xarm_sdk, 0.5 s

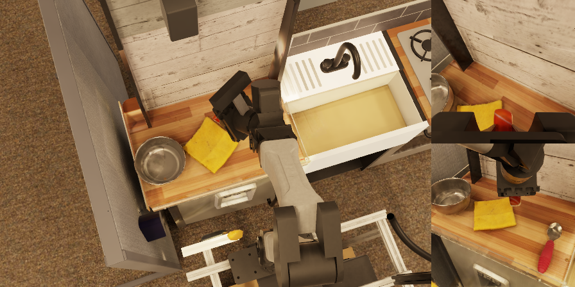R 320 9 71, 65 39 -65, 50 -87 -3, 21. Camera -32 150 1088, 29 -9 -95, -30 -95 0
arm.set_servo_cartesian([320.0, 9.2, 70.6, -177.6, -49.7, 28.1])
arm.set_gripper_position(244)

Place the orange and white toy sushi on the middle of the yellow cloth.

arm.set_servo_cartesian([296.0, 47.6, 57.6, -176.8, -48.7, 27.0])
arm.set_gripper_position(112)
